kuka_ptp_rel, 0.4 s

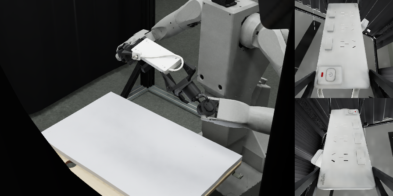R joints -14 -50 19 123 87 9 -36, 468 -99 420, 19 85 49, -94 1 34, 89. L joints 23 56 -35 -122 -80 10 -38, 469 86 414, 20 -76 62, 94 -2 -33, 89. Torso joints -520. Base. Camera 1569 1264 1343, -53 -64 -55, -77 64 0

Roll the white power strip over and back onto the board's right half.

R: PTP_REL {A1 4.33, A2 -4.42, A3 -3.22, A4 3.73, A5 -28.20, A6 10.01, A7 22.39}
R: GRIP(48.9)
L: PTP_REL {A1 -2.12, A2 3.37, A3 0.15, A4 -7.81, A5 21.83, A6 -6.33, A7 22.90}
L: GRIP(49.3)
